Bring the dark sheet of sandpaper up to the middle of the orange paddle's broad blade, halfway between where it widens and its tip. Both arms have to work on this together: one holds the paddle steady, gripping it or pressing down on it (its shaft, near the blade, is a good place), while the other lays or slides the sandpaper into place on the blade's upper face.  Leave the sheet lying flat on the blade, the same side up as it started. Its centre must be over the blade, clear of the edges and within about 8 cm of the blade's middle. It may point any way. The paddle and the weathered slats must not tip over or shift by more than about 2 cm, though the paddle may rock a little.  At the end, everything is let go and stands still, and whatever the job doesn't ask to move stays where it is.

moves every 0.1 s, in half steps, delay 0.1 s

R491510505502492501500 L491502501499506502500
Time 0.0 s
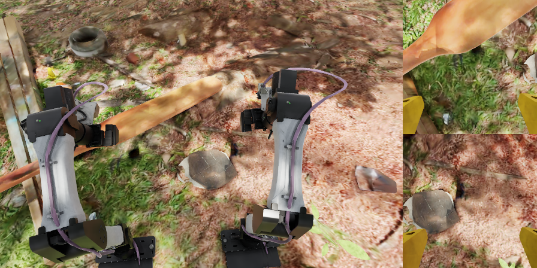C554 R542649373499588548600500502094 L415653359495590543600501508094

R481522510503482503500 L483504504499510504500
R468538515504470506494 L474508507497518507500
R456540519510460508494 L466510510497524507500
R447538524513452510492 L461510512496532509500
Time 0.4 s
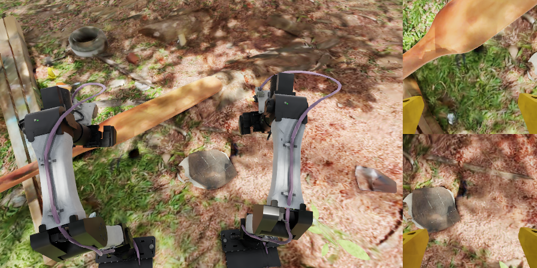C554 R540656374493589545599502511089 L411655359495591542600504503094

R439536527517446511495 L460508514497536512500
R436536530519442512493 L459508516497542512500
R433538531519442512495 L459510516497544512500
R433536531521440513493 L457512515497544512500
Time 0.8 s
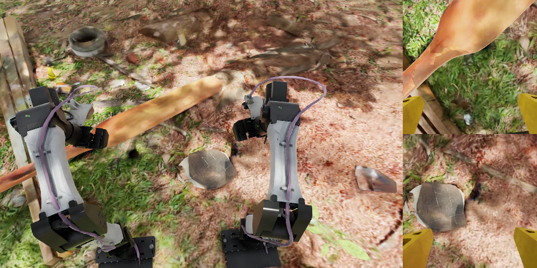C554 R532665376478587544594507534080 L403657361496592539599510488094

R431538533521440513495 L458514513497544512500
R433544533518440514494 L459514511497544512500
R431548533516440515500 L458514513499544513500
R432550531514440514493 L457516515499544513500
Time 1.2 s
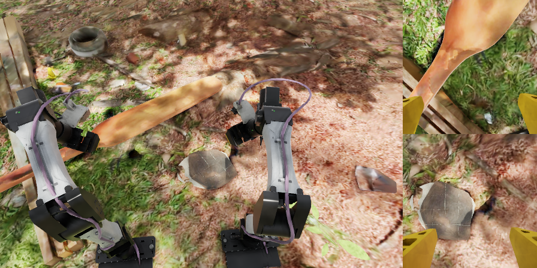C554 R525672379464583542583508555073 L396660363497593537595514473094

R432548529514440514495 L457516515499544513500
R432550524515440517493 L454518518499544513500
R433550523515440517495 L454518518499544513500
R432552518513440516493 L454520518499544513500
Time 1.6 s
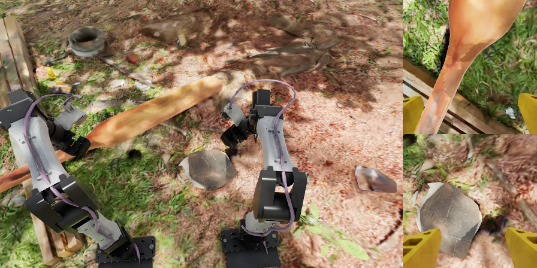C554 R516682383448579532562510577063 L387664365497594535586520453094

R432552518513440516500 L455522516498544510500
R431554515512440518493 L455524516498542510500
R433554516512442518495 L455526516498542510500
R434552519514442519494 L460528514498538510500
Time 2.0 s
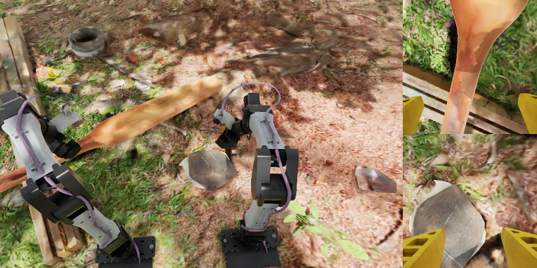C554 R509694385438576518539511592055 L379669367498595532575523437094

R435548521516442519500 L462526513499536508500
R437548522516444519493 L470524511499532508500
R439550517512448518495 L473522509500526506500
R452536507509458516500 L483516506500520504500
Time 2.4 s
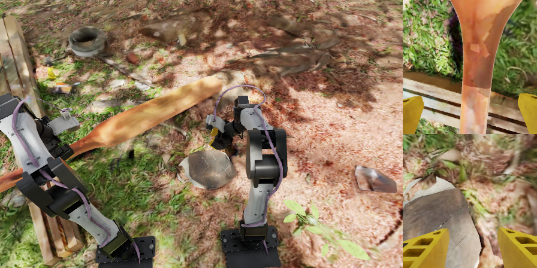C554 R502704389432573506516507598048 L374673368498595531564525428094

R461530500507468516500 L488514504501514503500
R467524495503474514500 L492516503500510500500
R469524496501478513500 L495518502499508497500
R471524497499480513500 L496522499497506497500
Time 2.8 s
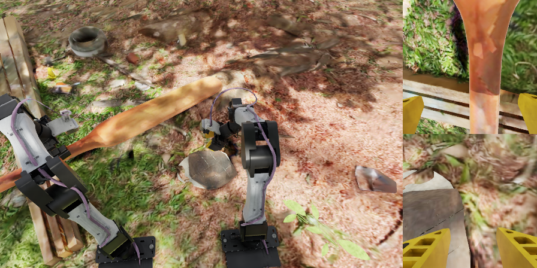C554 R498712391429570498499502600047 L372673369497594533558529424094

R475516492497484512500 L499524497496504494500
R480510492497488512500 L501520496496502494500
R481508493496492509500 L501520496496502494500
R481508493496494509500 L504518495496500494500
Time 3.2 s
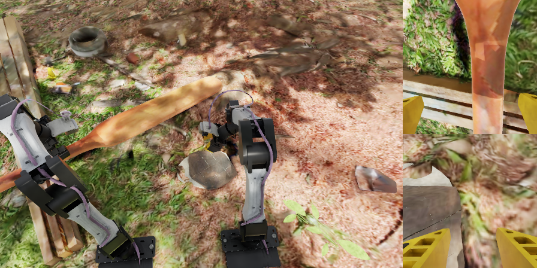C554 R498715391428570495494501600047 L371674370496594533557529423094

R482512491494494509500 L504518495496500494500
R482514491494494510500 L505518493496500494500
R483514489492494510500 L505516493496500494500
R484508487492496510500 L505514493496500494500
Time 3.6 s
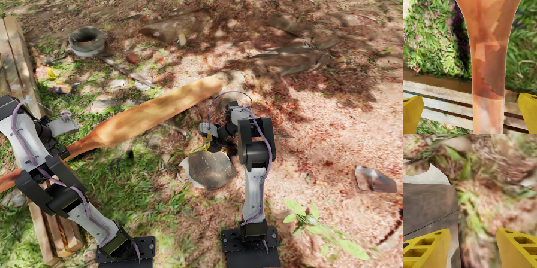C554 R497718391428569494492500600047 L371674370496594533557529423094

R486500488493496508500 L505512493496500494500
R486496488493496508500 L505512493496500494500
R486496488493498508500 L505512493496500494500
R486496488493498508500 L504512495496500494500
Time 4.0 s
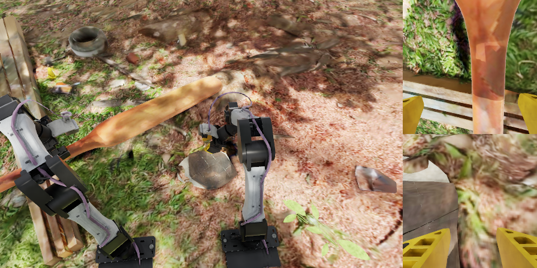C554 R497719392428569494492500600047 L371674370496594533557529423094

R486496488493498508500 L505512493496500494500
R484496485490498509500 L504512495496500494500
R485496483490498509500 L504512495496500494500
R485496483490498509500 L505512493496500494500
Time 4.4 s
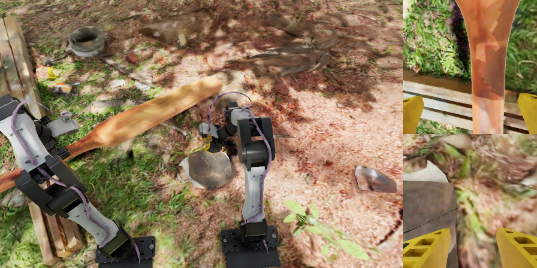C554 R497719392428569495492499600047 L371675370497594533557529423094

R485496483490498509500 L505512493496500494500
R485496483490498509500 L505512493496500494500
R485496483490498509500 L505512493496500494500
R489498485491498507500 L505512493496500494500
R493500486492498503500 L505510493496500494500
R497500490493498501500 L506508496498502495500
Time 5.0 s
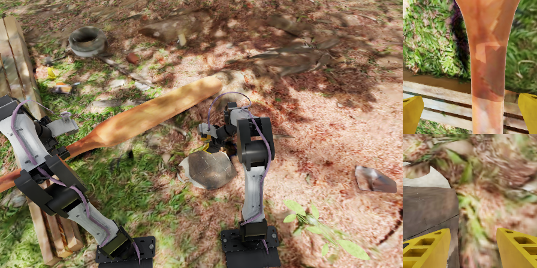C554 R495718391426567493491501600047 L371675369497595532557528423094

R499500493 L505506498
R500500496 L504502500
L504502500
L506500500
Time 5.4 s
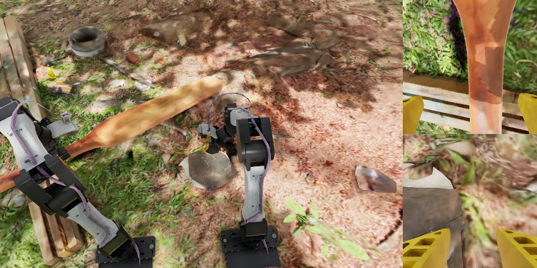C554 R495718390426567492491502600047 L371676369498595531557527422094

L506502500
L506502500
L506500500
L506498502
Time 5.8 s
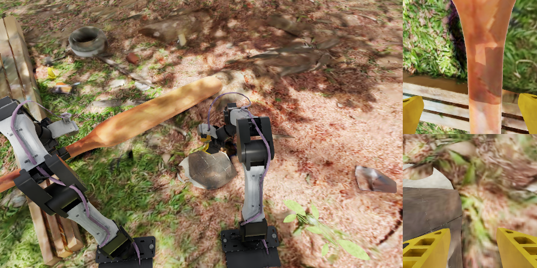C554 R495718390426566491491503600047 L371676369498595531557527422094

L506498502
L504498501
L504498501
L504498501
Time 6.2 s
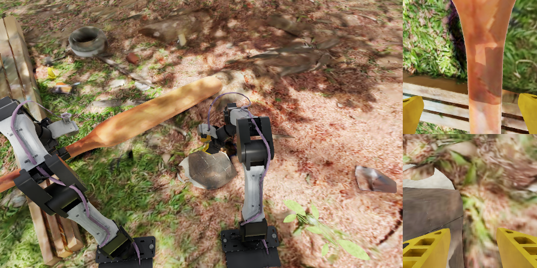C554 R495718390426566491490503599047 L371676369498595531557527422094

R500504496 L504498501
R501508492 L506498502
R501514487 L504498501
R502516486 L504498501
R502516486 L504498501
R500514489 L504498501
R501514487 L504498501
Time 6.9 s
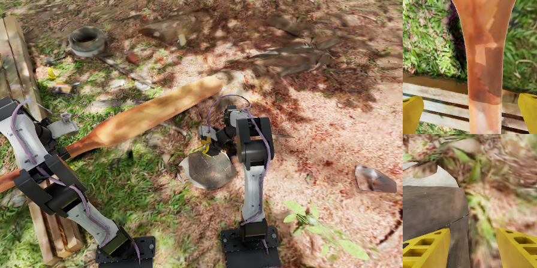C554 R496720388426566489490505599047 L371676369498595531557527422094

R502512490 L504498501
R500512494
R501512498
R503516499
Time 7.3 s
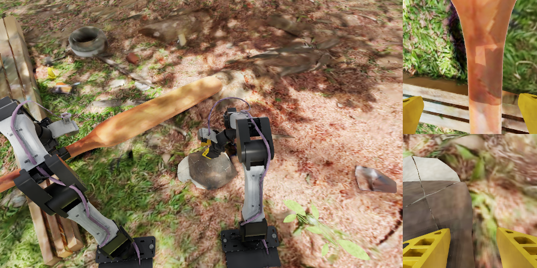C554 R495722387425566490490505599047 L371676369499595532557527422094

R503522499
R503526497
R503530497
R503534497
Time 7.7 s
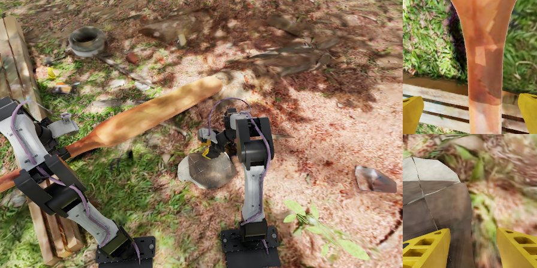C554 R495722387425565490490504599047 L372676369499595532557527422094

R500500500500500500500
R500500500
hold
hold
R500506500500500500479
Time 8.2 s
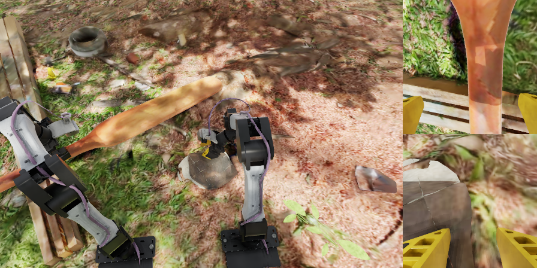C554 R495722387424565490490504599047 L372676369499595532557527422094

R500510500500500500479
R500508500500500500463
R502508501501500498473
R501506503503500499491
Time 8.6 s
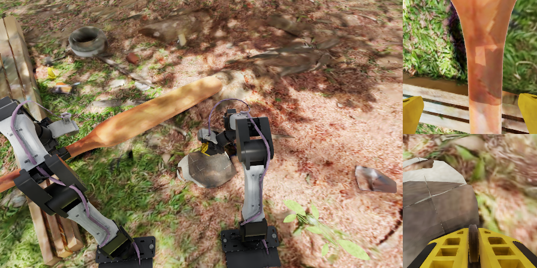C554 R495723387424564489490505599008 L372676369499595532557527422094

R503506503503500499493
R503506503503500499493
R501506503503500499492
R503506503
R503506503
R503506503
R503506503
R501506503
R501506503
R503504503
R503504503
R501504503
R501504503
R503504503
R503504503
R501504503
R501504503
R501504503
R503504503
R503504503
R502504501
R502504501
R503504503
R501504503
R502504501
R502504501
R501504503
R502504501
R502480501 L506516500495498496500
R502454501 L515532500490496492500
R502424501503502499493 L516548498487496488500
R502398501 L514558497484496487500
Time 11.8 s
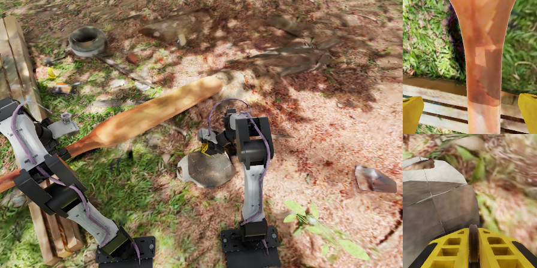C554 R495722387424564489490506599008 L373678369501595530558524422094

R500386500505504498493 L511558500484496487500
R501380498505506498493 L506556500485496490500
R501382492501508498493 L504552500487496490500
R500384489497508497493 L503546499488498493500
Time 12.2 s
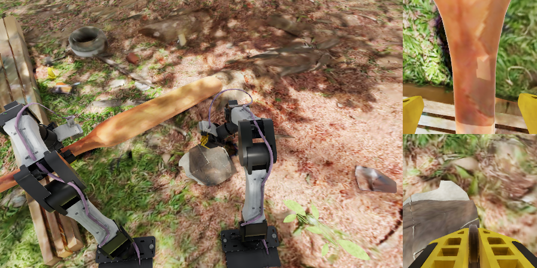C554 R495709388424564492491501600008 L374684368505597525559517421094

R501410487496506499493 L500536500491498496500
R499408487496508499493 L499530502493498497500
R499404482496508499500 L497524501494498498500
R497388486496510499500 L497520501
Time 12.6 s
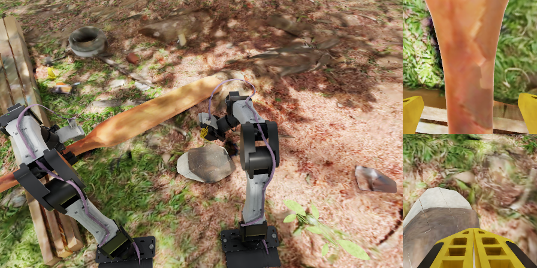C554 R494697389424564494493502600000 L374686368507597523560514421094

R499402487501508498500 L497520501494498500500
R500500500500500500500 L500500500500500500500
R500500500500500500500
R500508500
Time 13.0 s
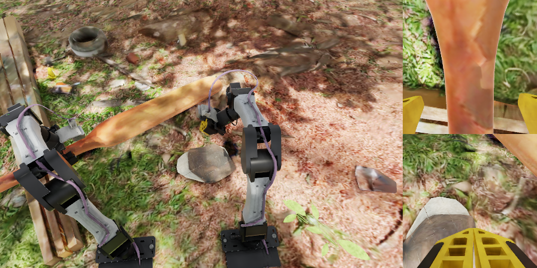C554 R494688389423564496495500600000 L374686368507597523560514421094

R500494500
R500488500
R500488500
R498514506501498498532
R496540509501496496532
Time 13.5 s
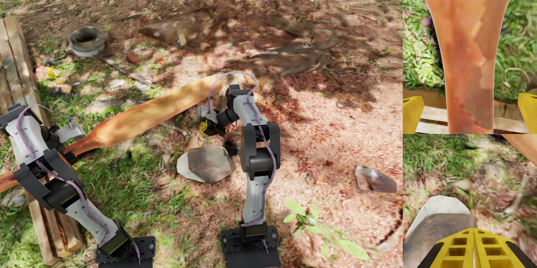C554 R494690390424564495495502600005 L374686368507597523560514421094

R496568511501494496531
R496586511502496494511
R499584508502496494506
R500574506502498494500
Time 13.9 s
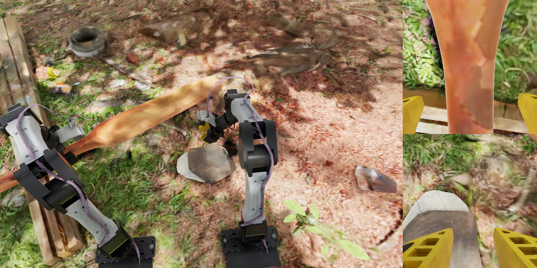C554 R493701391424564492493504600041 L374686368507597523560514421094

R501560509506498496500
R502552505506498496500
R503544503504498495500
R503536503504498495500
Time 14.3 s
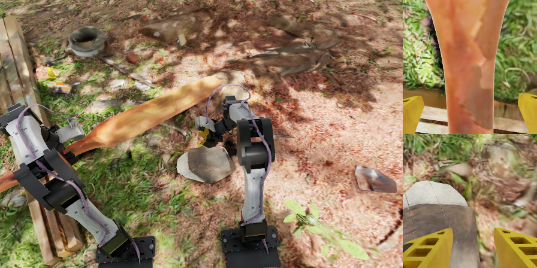C554 R493709392424564492492503600041 L374686368507597523560514421094

R502532501502500494500
R503530497502500494500
R503530497
R503530497
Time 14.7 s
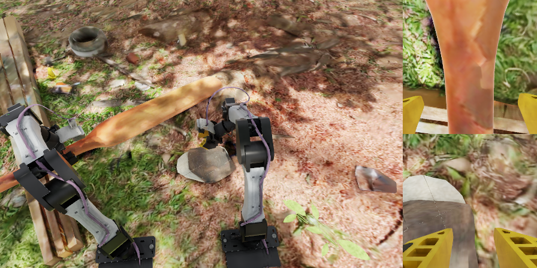C554 R492712392424565493492502600041 L374686368507597523560514421094

R503532497
R504528495
R504522495
R504514495
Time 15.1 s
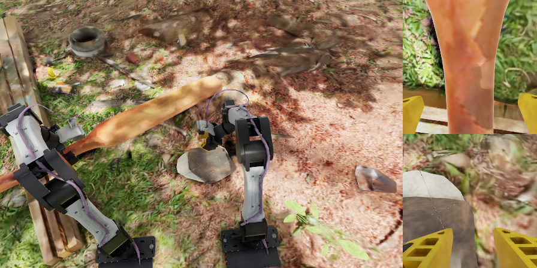C554 R492715392424565493492501600041 L374686368507597523560514421094

R504512495
R505512493
R505512493
R505512493
R505512493
R505512493
R505512493
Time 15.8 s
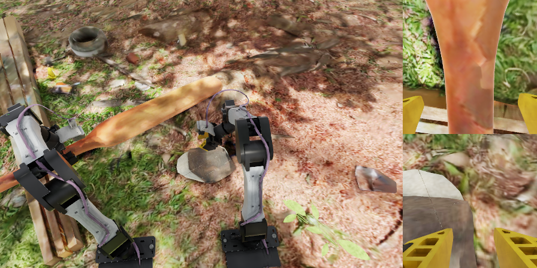C554 R492715392424565493492501600041 L374686368507597523560514421094

R503510493
R501506496
hold
hold
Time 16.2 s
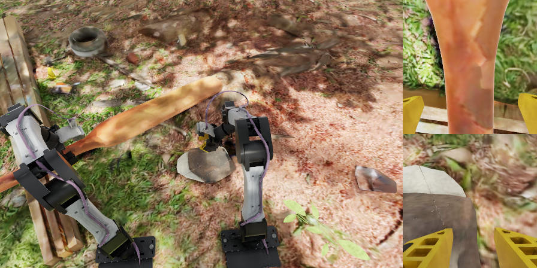C554 R493717392425566493492502600041 L374686368507597523560514421094

hold
R501504503
R503510503
R502514505
R504518506
R506518507
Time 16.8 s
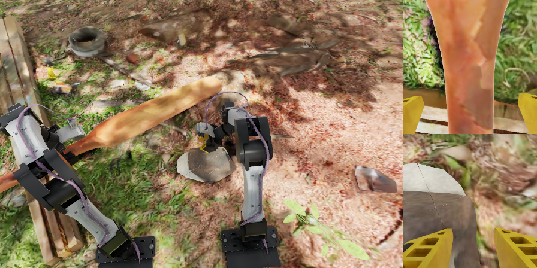C554 R493719392426566492492503600041 L374686368507597523560514421094

R505516509
R505514509
R506516507
R506514507
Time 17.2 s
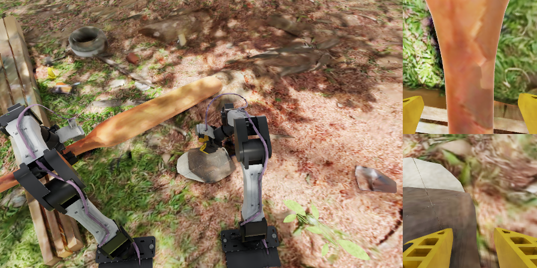C554 R493721392426566492492503600041 L374686368507597523560514421094

R507516505
R505518504
R506518502
R506520502
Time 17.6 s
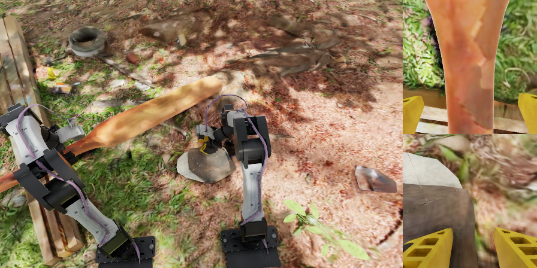C554 R493723393426566492492503600041 L374686368507597523560514421094

R506520502
R506522502
R500500500
hold
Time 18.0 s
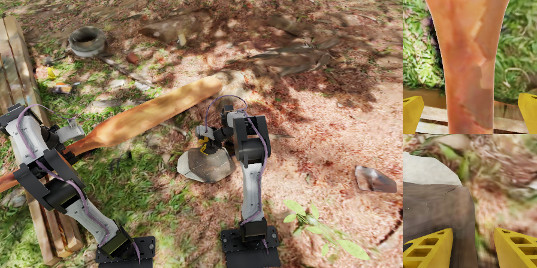C554 R493724392426566492492502600041 L374686368507597523560514421094

hold
hold
R500504500500500500484
R500508500500500500484
R500508504502500501465
